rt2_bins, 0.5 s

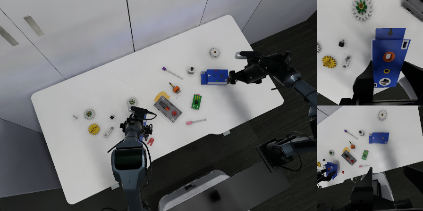R 316 -288 278, 16 10 -98, -33 -93 -15, 83. L 340 177 72, 8 -1 -100, -60 -80 -4, 70. Camera 132 192 1229, 23 -13 -96, -43 -90 2

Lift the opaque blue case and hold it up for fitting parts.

0 143 174 114 154 150 103 39 133 92 142 127 111 87 118
